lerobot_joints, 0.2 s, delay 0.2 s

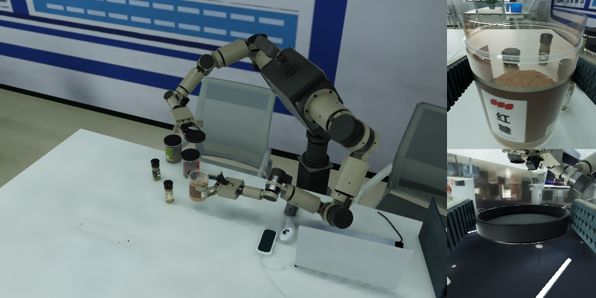R joints 19 94 128 25 47 70 56, 508 34 283, -7 99 -13, -100 -7 0, 73. L joints 20 68 114 93 110 41 30, 527 183 153, 65 -74 -15, -75 -66 1, 76. Camera 927 1531 1276, -29 -77 -56, -94 35 0
{"right_j1.pos": 19.1, "right_j2.pos": 93.5, "right_j3.pos": 128.3, "right_j4.pos": 25.2, "right_j5.pos": 46.5, "right_j6.pos": 70.3, "right_j7.pos": 56.4, "right_grip.pos": 97, "left_j1.pos": 19.8, "left_j2.pos": 67.7, "left_j3.pos": 114.4, "left_j4.pos": 92.9, "left_j5.pos": 110.2, "left_j6.pos": 40.7, "left_j7.pos": 30.0, "left_grip.pos": 100}

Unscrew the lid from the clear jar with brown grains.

{"right_j1.pos": 19.1, "right_j2.pos": 93.5, "right_j3.pos": 128.3, "right_j4.pos": 25.2, "right_j5.pos": 46.5, "right_j6.pos": 70.3, "right_j7.pos": 56.4, "right_grip.pos": 43, "left_j1.pos": 23.4, "left_j2.pos": 69.6, "left_j3.pos": 112.9, "left_j4.pos": 93.1, "left_j5.pos": 118.3, "left_j6.pos": 39.1, "left_j7.pos": 26.9, "left_grip.pos": 51}
